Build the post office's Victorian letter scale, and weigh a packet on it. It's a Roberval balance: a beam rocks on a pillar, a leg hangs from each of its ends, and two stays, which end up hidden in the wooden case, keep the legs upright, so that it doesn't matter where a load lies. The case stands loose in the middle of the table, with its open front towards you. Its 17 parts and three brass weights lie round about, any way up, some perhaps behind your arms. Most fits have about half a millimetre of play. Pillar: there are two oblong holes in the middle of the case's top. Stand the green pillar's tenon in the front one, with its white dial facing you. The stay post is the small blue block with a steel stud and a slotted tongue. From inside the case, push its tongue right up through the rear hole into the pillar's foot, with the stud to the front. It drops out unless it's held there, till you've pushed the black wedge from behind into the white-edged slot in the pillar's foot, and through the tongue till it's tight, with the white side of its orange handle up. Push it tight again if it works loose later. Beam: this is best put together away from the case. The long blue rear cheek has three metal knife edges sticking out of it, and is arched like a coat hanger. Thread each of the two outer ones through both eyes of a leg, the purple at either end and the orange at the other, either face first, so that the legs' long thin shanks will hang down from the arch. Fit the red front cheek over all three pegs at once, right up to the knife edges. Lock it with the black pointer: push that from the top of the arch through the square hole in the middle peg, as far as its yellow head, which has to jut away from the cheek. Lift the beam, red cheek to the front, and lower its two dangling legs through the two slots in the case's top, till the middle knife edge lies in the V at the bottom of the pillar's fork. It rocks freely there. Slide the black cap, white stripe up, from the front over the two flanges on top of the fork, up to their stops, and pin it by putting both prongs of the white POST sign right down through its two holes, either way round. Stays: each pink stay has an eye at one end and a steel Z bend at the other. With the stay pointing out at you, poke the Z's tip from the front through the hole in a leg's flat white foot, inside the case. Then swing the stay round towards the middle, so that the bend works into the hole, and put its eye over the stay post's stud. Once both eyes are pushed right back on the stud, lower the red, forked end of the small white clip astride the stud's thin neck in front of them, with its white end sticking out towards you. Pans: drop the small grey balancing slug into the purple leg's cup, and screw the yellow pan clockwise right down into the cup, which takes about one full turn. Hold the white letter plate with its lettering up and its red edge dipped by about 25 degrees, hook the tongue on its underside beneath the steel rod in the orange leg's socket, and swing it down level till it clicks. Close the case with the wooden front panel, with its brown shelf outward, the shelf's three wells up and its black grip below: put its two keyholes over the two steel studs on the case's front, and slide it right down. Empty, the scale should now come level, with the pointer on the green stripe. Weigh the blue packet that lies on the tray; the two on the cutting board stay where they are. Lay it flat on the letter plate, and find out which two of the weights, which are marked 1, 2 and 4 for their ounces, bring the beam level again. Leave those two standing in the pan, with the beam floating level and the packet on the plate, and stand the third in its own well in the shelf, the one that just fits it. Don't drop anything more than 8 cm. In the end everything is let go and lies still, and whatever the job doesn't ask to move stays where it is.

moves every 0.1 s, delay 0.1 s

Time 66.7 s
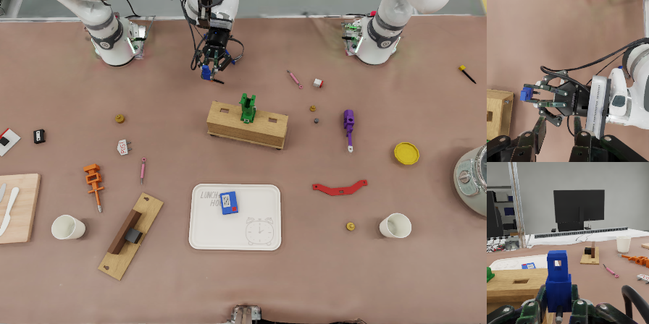C569 R466722413478512403403501522026e396664547 L470681435495600506516495599032e591602454

L493510505493520494500e480512502
L498505500497512496500e488507501
L502502497499507497500
L504500496499504497500
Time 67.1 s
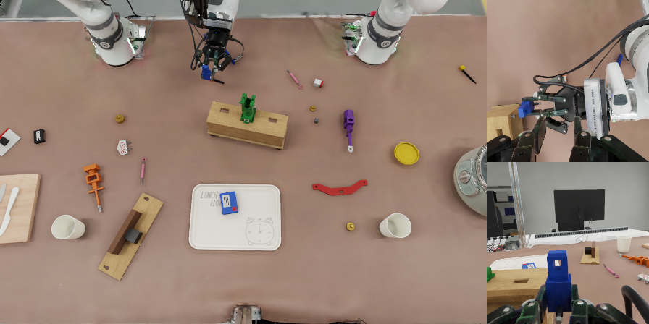C569 R466722413478512403402501522026e396664547 L467684437498600501530500595032e587605454

L505500497499503497500
L505500499500502497500
L505501500500502497500
L505501500500502497500
L504501500500502497500
L504501501500502497500
L504501501500502497500
L504501501500502497500
L504502500500502497500
L505502500500502497500
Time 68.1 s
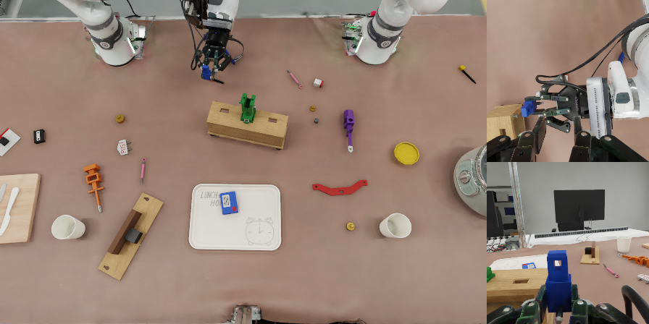C569 R466722413478512403402501522026e396664547 L467683436498600500531500595032e586605454

L503502500500502498500
L502502500
L502502500
L502502500
L502502500
L502502500
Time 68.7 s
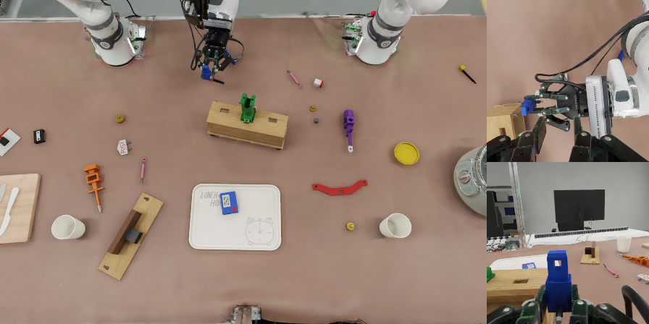C569 R466722413478512403402501522026e396664547 L468683436499600500531500595032e586605454

L502501500
hold
hold
hold
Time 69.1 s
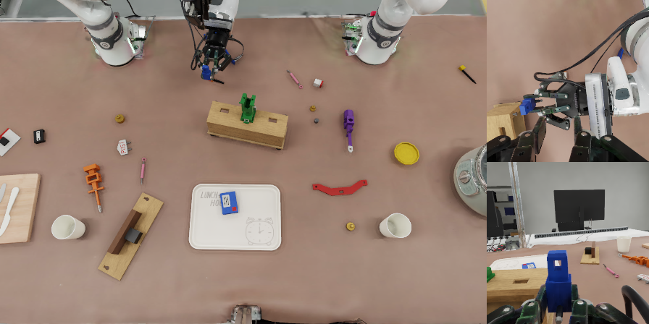C569 R466722413478512403402501522026e396664547 L468684436500600500532500595032e586605454

hold
L509500499500500500528
L517500498500500500528
L533500496500500500528
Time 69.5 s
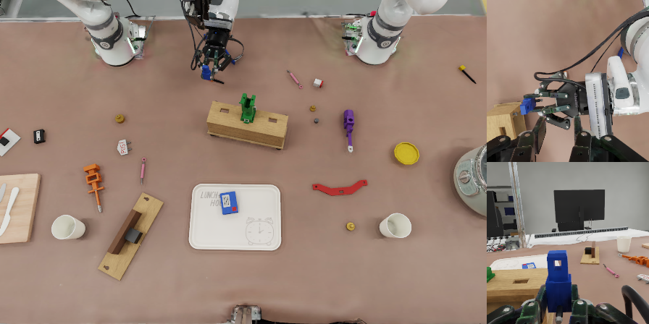C569 R466722413478512403402501522026e396664547 L468683436500600500532500595038e587605455

L548500495500500500516
L564498494
L575497495
L583497496
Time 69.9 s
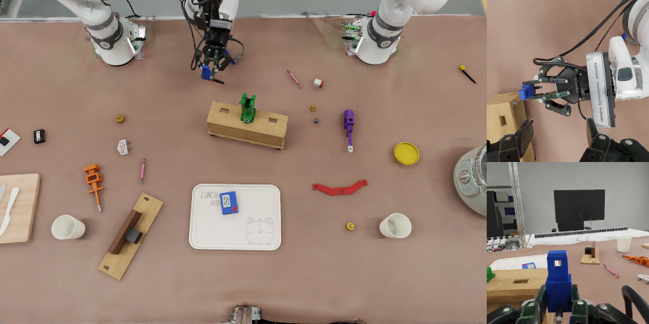C569 R466722413478513403402501522026e396664547 L479684433503600499534500594060e595600456

L586499496501499503500
L587501497501498503500
L586502497501498503500
L582504498501498503500
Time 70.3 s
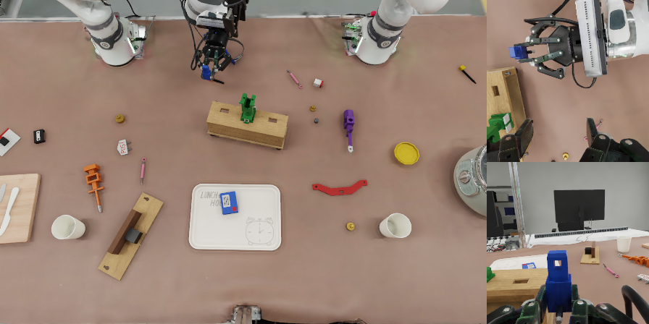C569 R466722413478513403402501522026e396664547 L498682429503600499534500594060e609594461

L577504499501498504500
L569505500501498504500
L562505501501498504500
L553505502501498504500
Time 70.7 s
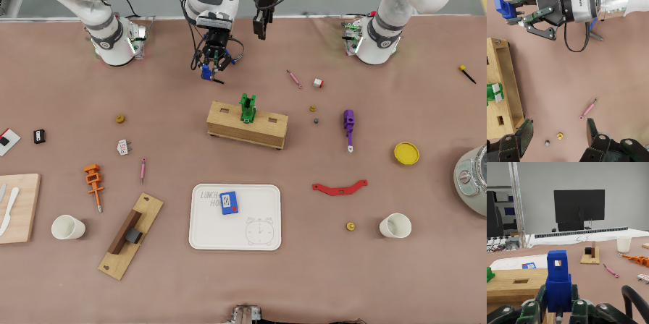C569 R466722413478513403402501522026e396664547 L518682427504600499534500594060e625591467

L545505502501499505500
L535505503501499505500
L528505503501498504500
L520505504501498504500
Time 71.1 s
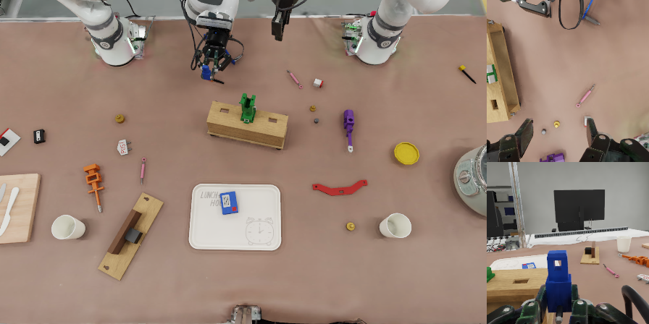C569 R466722413478513403402501522026e396664547 L529682425504600499534500594060e634591471

L513505505501498504500
L509505505502498504500
L508505505502498504500
L507505504501498504500
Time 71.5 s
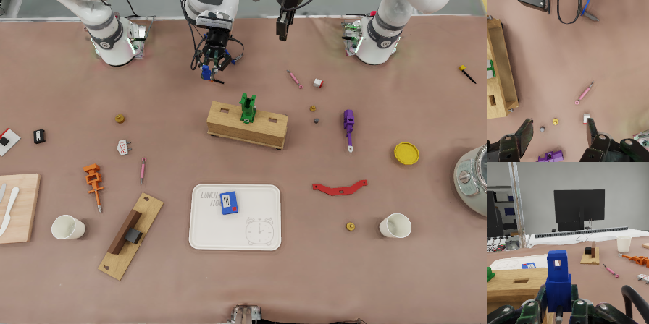C569 R466722413478513403402501522026e396664547 L531682425504600499534500594060e637591472

L507505504501498504500
L507505504501498504500
L508505504501498504500
L508504504501498504500
L508504504501498504500
L508504504501498504500
L508504504501498504500
L508504504501498504500
L508504504501499503500
L508504504
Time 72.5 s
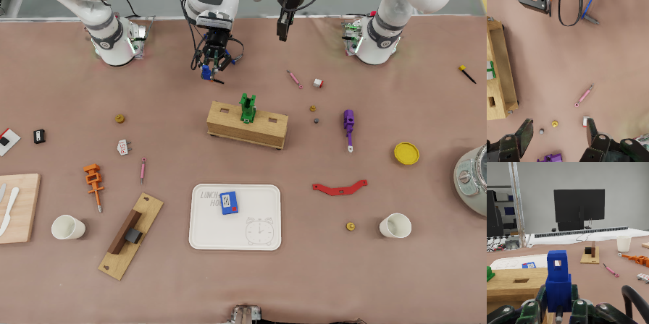C569 R466722414478513403402501522026e396664547 L531682425501600500533500595060e638591473

L505503504
L502503503
L500503502
L499503502
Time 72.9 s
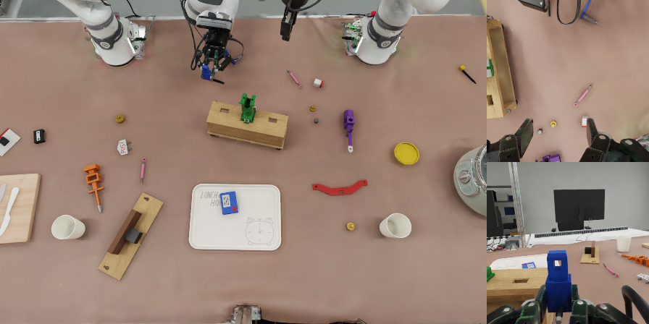C569 R466722413478513403402501522026e396664547 L533683426500600500532500595060e641591474

L499502502
L499502501
hold
R501497501e500498500
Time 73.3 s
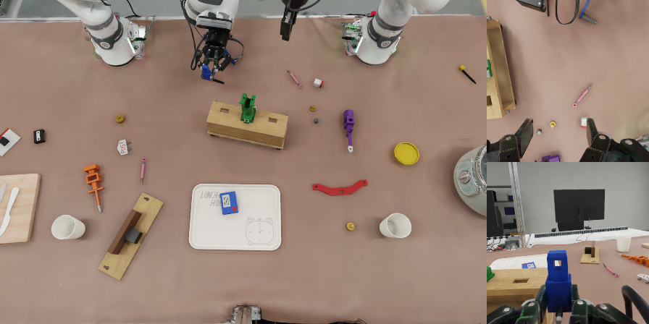C569 R466722413478513403402501522026e396664547 L533683427500600500533500595060e641591475

R505491503502500498490e498492500
R511482507504499495490e495482499
R518470512508498493490e491470498
R522460517511497491490e487458497
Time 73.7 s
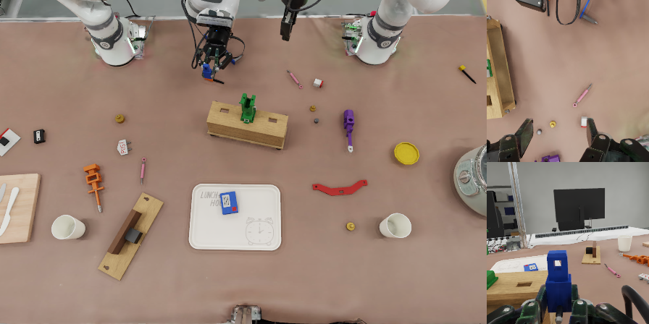C569 R468719414479514403402503522026e396662547 L533683426500600500532500595060e640591475

R522452519515497489490e483446493
R519447518518498487490e479436489
R514445513521498486490e476428483
R509445507524498485490e474422475
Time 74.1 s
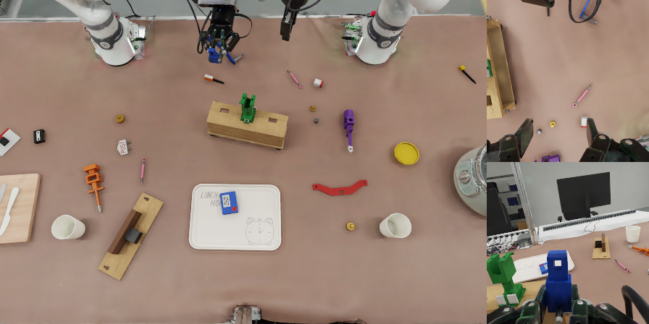C569 R476700418485530406403514520026e390647544 L533683426500600500532500595060e640591475

R503448499526498485490e472419467
R496454490528499485490e470417458
R490464482530499485490e470418449
R484475474531500486490e471421440
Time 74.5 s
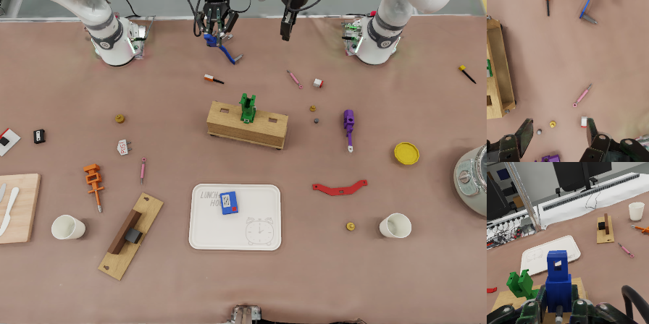C569 R476683416491551414406523523026e384628537 L533683426500600500532500595060e640591475

R479489467532500488490e473426432
R475504463532501490490e476433426
R473518461532501491490e480441421
R471530460531502492490e484449418
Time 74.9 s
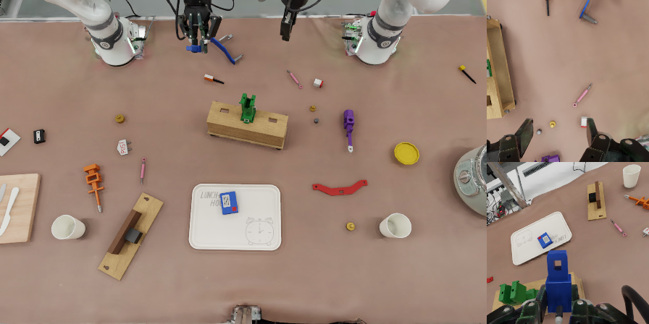C569 R466679403497576435409526534026e376608520 L533683426500600500532500595060e640591475

R469540462529503494490e488458418
R467548466527504496490e492467420
R466552470524504497490e496475424
R466553474521504499490e500483430
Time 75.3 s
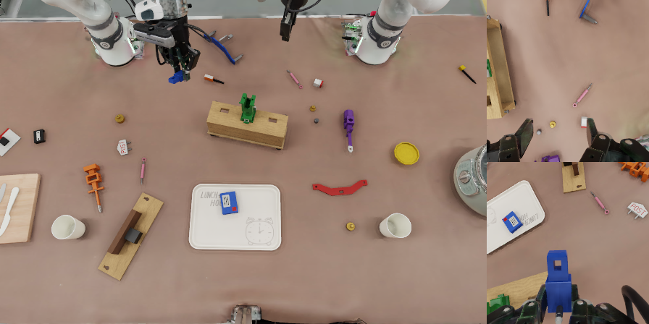C569 R451693392500593462413518545026e372595497 L533684426500600500532500595060e640591474

R465551477518504500490e502489438
R467546481515504501490e504493446
R470539484512503502490e505497455
R476530487509503502490e505499464
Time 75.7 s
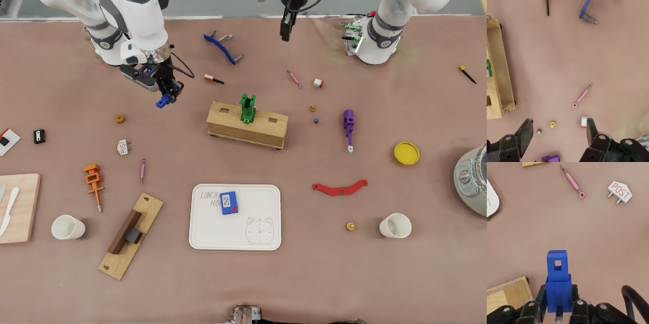C569 R437713387498599485415506553026e372591477 L533684426500600500532500595060e640591474

R483519488505502502490e504500475
R492507489502501501490e502500485
R500496489e500500495
R504488489497499500490
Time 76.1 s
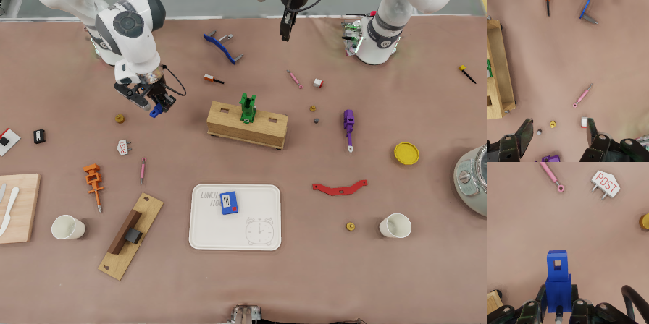C569 R429724387496600496417499556026e374591468 L533683426500600500532500595060e640591474

R507484489496499500490
R507484489496499500490
R507484489496499500490
R507484488496499500490
R507484488496499500490
R506484488496499500490
R506484488496499500490
R506484488496499500490
R506484488496499500490
R506484488496499500490
R506485489496499500490
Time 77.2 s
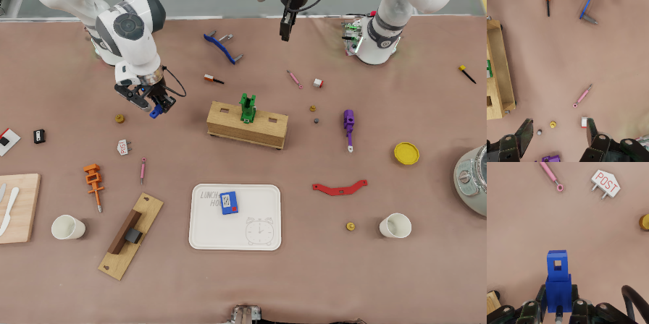C569 R429724386496600496417498555026e374591467 L533683426500600500532500595060e640591474

R504487493497500500490
R501491497
R499494500
R498495501
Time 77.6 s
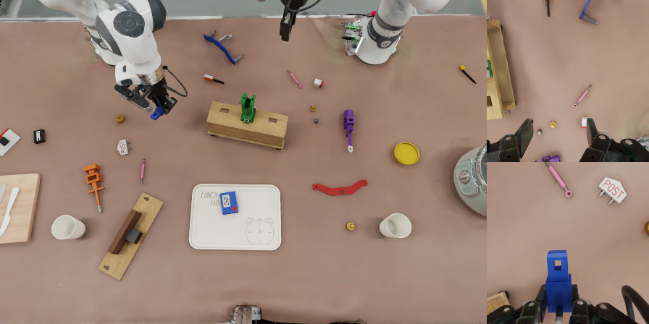C569 R431722383496600494416500554026e374591467 L533683426500600500532500595060e640591474

R498495501
R498495502
R499495502
R499496502
R499497502
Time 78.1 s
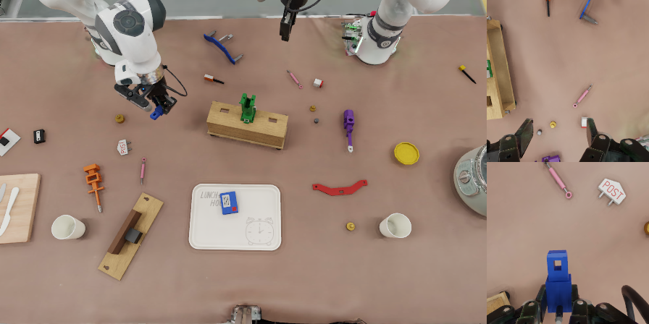C569 R431721383496600493416500554026e374591467 L533683426500600500532500595060e640591474

R499498502
R499498502
R499499502
R500499502
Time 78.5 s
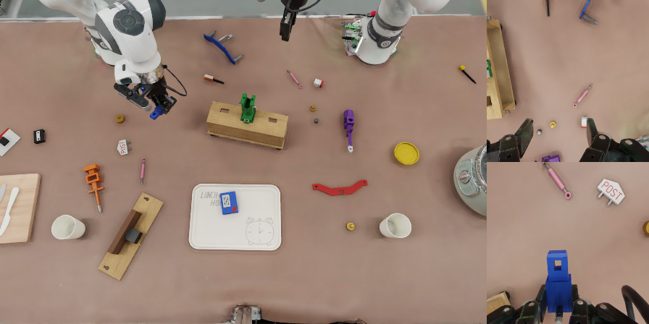C569 R431721383496600493416500555026e373591467 L533683426500600500532500595060e640591474

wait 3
L493506501
L486512502
L473523504
L461533505
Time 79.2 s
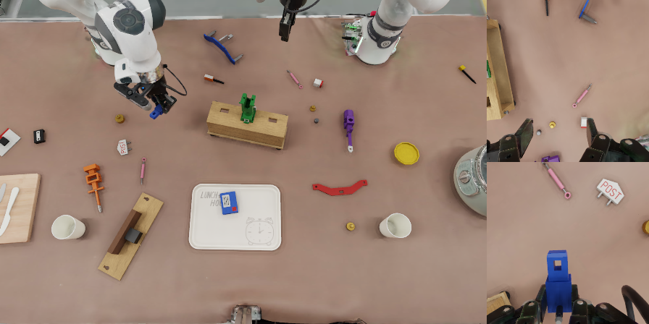C569 R431721384496600493416500555026e373591468 L531685427501600500533500594060e637591473

L448544506
L440551507
L435555508
L432556508
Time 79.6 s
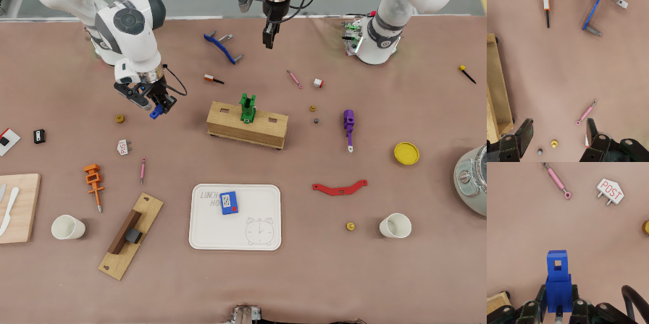C569 R431721384496600493416500555026e373591468 L519696429500600501534499594060e626591468

L432556508
L432555506
L433554505497499500500
L433553504497500500500
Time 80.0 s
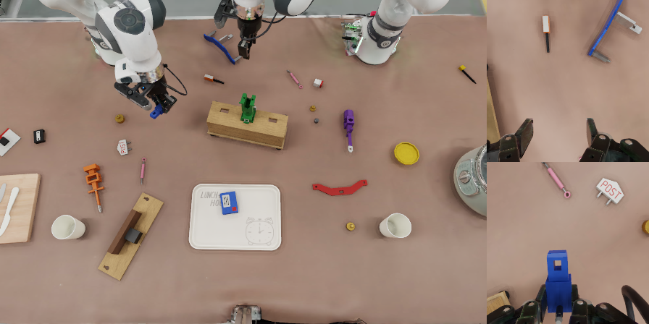C569 R431721384495600493416500555026e373591468 L501713433500600503533497594060e606595459

L435551504497500500500
L437548504496500500500
L443543504496500501500
L448538503496500501500
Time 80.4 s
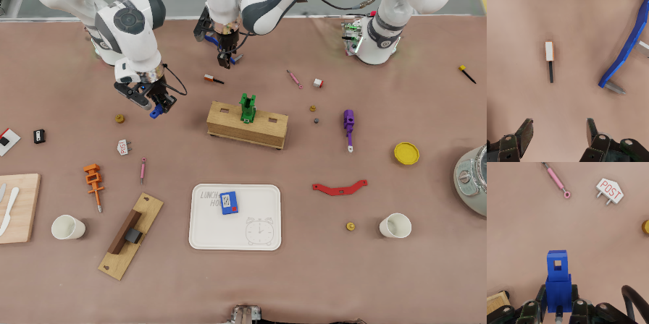C569 R431721384495600493416500555026e373591468 L485728435502600503533496594060e587605452

L456531502496500501500
L462525500496500501500
L470518499496500501500
L477513498495500501500
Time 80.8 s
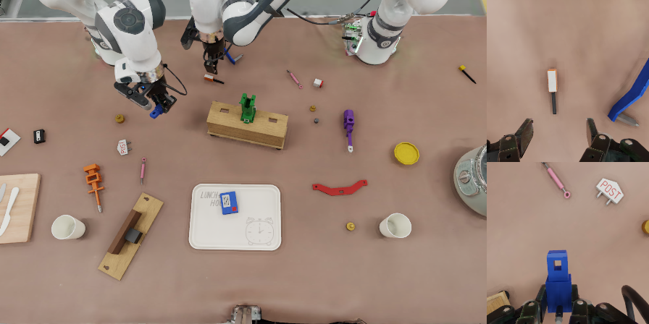C569 R431721384495600493416500555026e373591468 L473739437501600504533495594060e576615449

L485507497495500501500
L491502498495500501500
L495499498495500501500
L496498498495500501500
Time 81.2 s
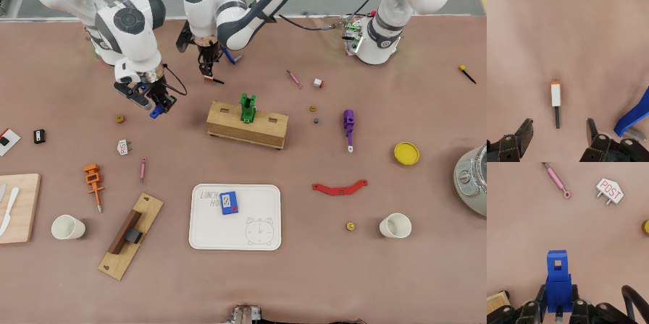C569 R431721384495600493416500555026e373591468 L469742437501600505532495594060e572618448

L497498498495500500500
L497498498495500500500
L498498498495500500500
L498499498495500500500
L499499498495500500500
L499499499495500500500
L492506499495500500480
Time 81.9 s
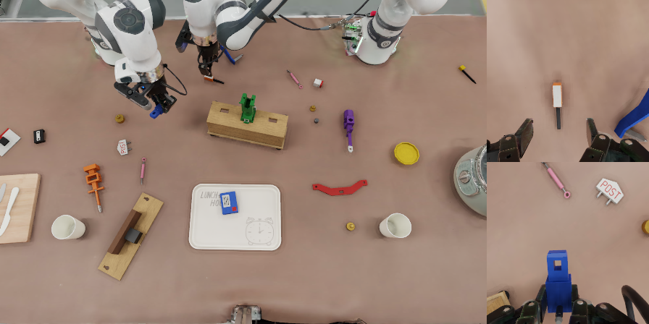C569 R431721384495600493416500555026e373591468 L468741437501600504532496595060e572619448

L486512500495499500480
L481519500495499500480
L479522500495499500495
L481520499495500500500
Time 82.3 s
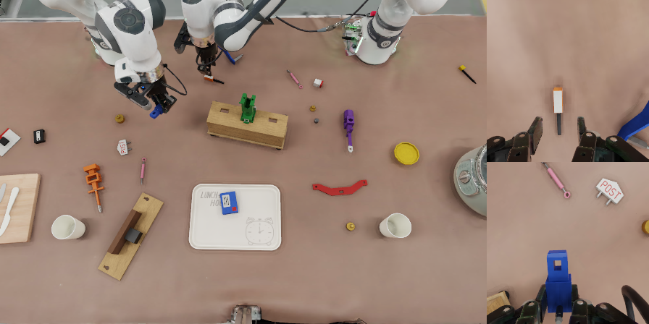C569 R431721384495600493416500555026e373591468 L466744437501600504531496595040e570621448

L485518498495500500500
L489515498495500501500
L493512497495500501500
L494510498494500501500
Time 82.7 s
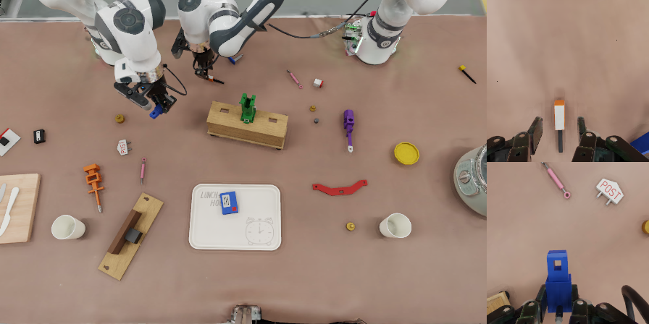C569 R431721384495600493416500555026e373591468 L463750437501600504531495595040e566626448

L494507498494500501500
L494507498495500502500
L494507499495501502500
L494508498495501502500
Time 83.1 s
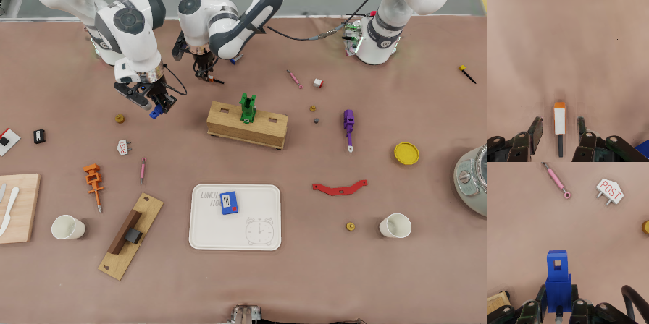C569 R431721384496600493416500555026e373591468 L463753437502600504530496595040e565628448

L495506498495501502500
L494504498495501502500
L494502498495501502500
L494500499495501502500
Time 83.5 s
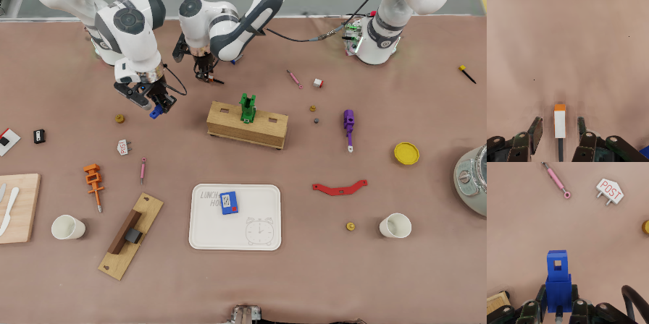C569 R431721384496600493416500555026e373591468 L463754437502600504530496595040e565629448

L494500499495501502500
L495500499495501501500
L495500499495501501500
L495500499495501501500
L495500499495501501500
L496500499495501501500
L496500500496500501500
L497500500497500501500
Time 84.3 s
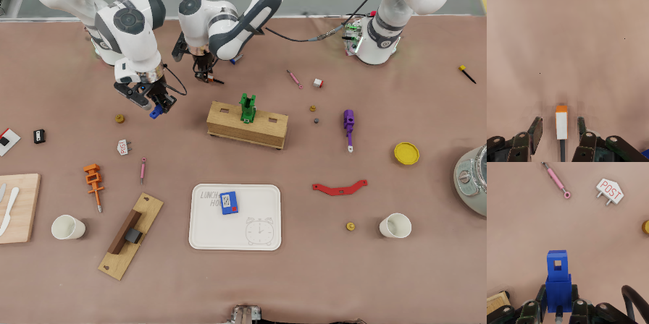C569 R431721384496600493416500555026e373591468 L463754437502600502531498595040e565629448

L497500498
L498500497
L498500498
L498500498
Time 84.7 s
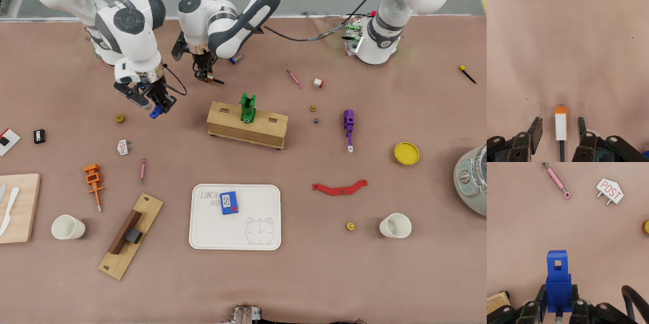C569 R431721384496600493416500555026e373591468 L462754437502600501531499595040e564629449

L498500499
L498500499
L498501499
L498501499
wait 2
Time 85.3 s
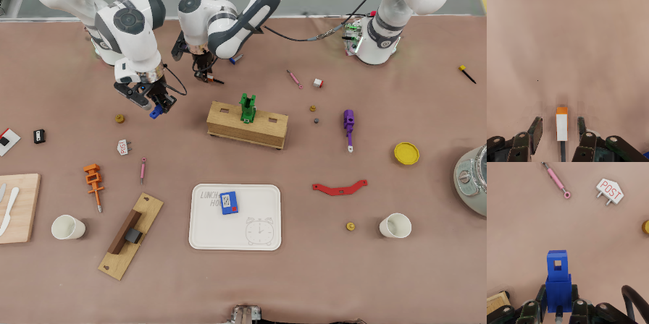C569 R431721384496600493416500555026e373591468 L462754437501600500531499595040e564629449

hold
hold
L500502500
L501505500
L501506500
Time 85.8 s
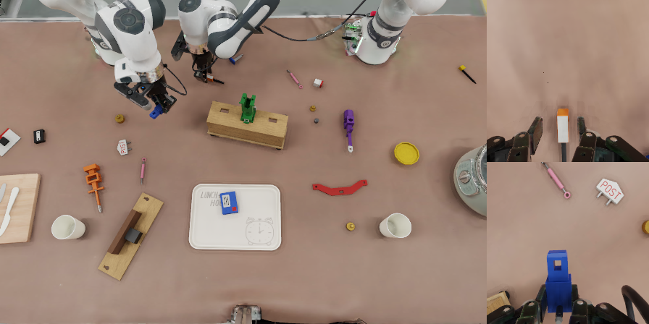C569 R431721384496600493416500555026e373591468 L462755437501600499531500595040e564629449

L501507500
L501505500
L501503500
hold
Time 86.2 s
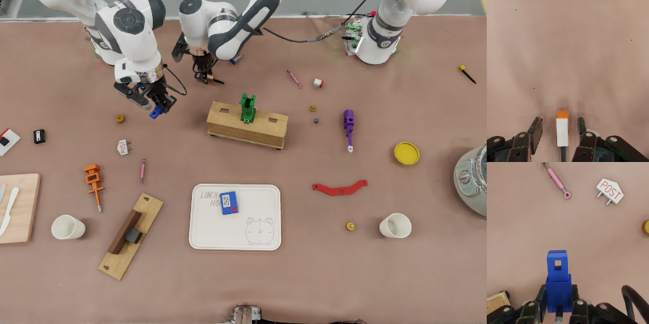C569 R431721384496600493416500555026e373591468 L462756437501600499531500595040e564630449

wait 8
L501499501
L502499501
L502499501
L502499501
L502499501
L502499501
L502499501
L502499501
L502499501
L502499501
L502499501
L502499500
L502499500
L502499500
L502498500
L502498500501500500460
L501498500501500500460
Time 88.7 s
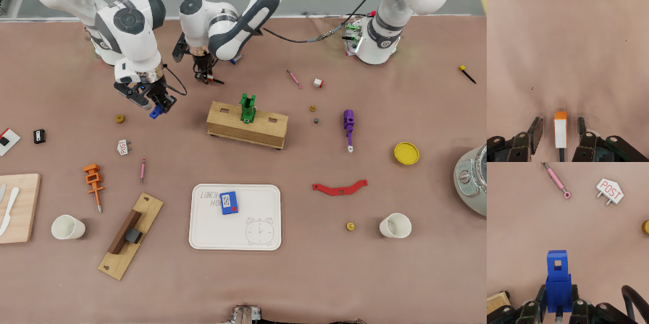C569 R431721384496600493416500555026e373591468 L462757437501600499531500595040e563630449

L501498500501500500461
L501498500501500500476
L501498500501500500487
L501498500501500500487
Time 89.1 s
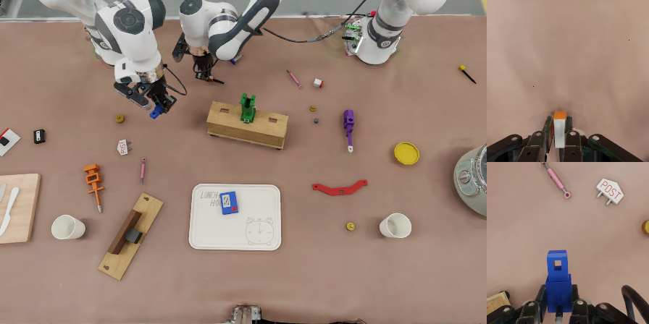C569 R431721384496600493416500555026e373591468 L462757437501600499531500595013e564630449

L501498500501500500487
L501498500
L502499500
L502499500
L502500501
L501500502
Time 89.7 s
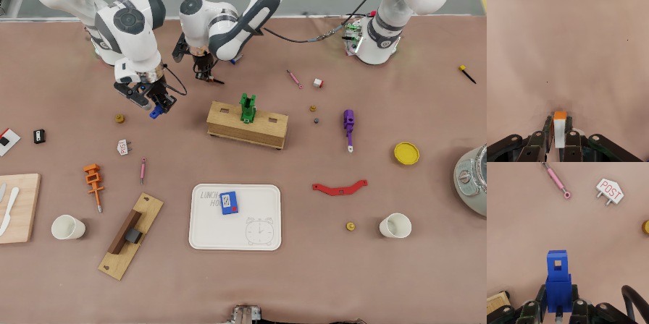C569 R431721384496600493416500555026e373591468 L462756437501600499531501595013e564630449

L500500503
L500500503
L500500503
L500500503
L500500503
L500500503
L500500502
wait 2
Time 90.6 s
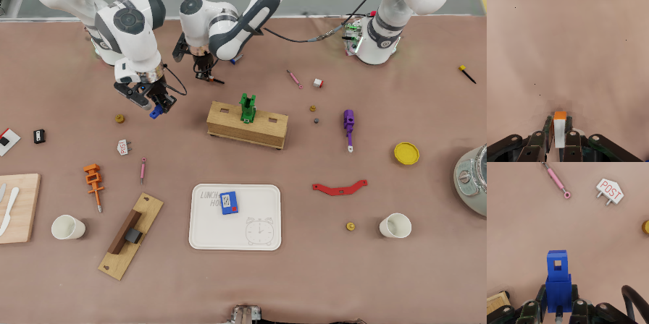C569 R431721384496600493416500555026e373591468 L462756437501600500531500595013e564630449

hold
hold
hold
hold
hold
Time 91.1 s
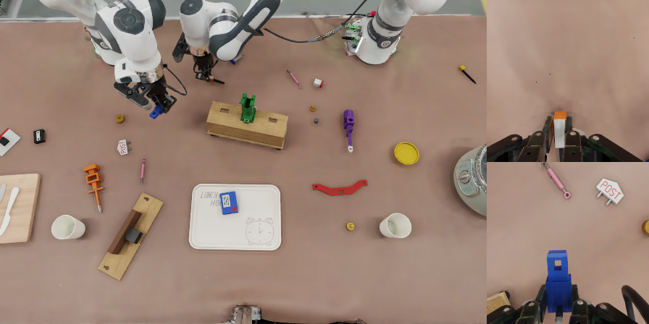C569 R431721384496600493416500555026e373591468 L462756437500600500531500595013e564630449

L500495501
L500490501
L501483501
L502478500
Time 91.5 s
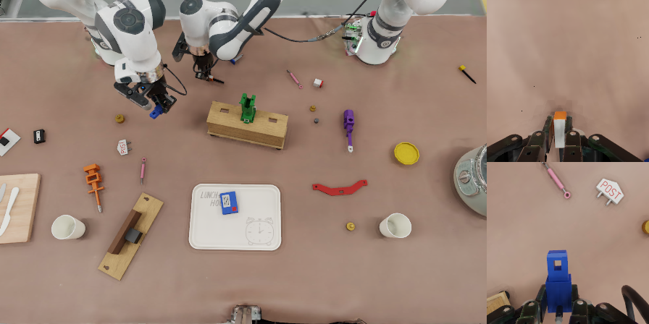C569 R431721384496600493416500555026e373591468 L462755437500600500531500595013e564629449

L513473500
L523471499
L540467499
L553463499500499499490
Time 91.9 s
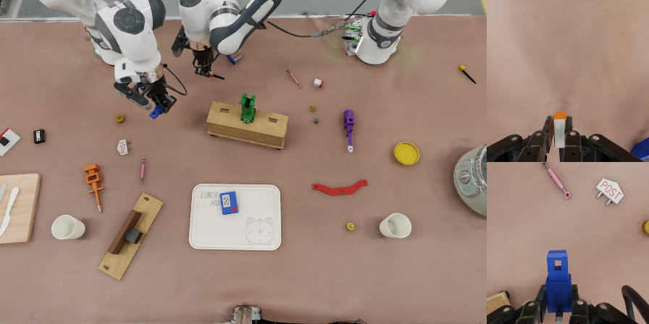C569 R431721384496600493416500555026e373591468 L464748437500600500531500595013e568624449

L564458498499498500490
L570454496499497501490
L572452492499494501490
L572451488499492501490
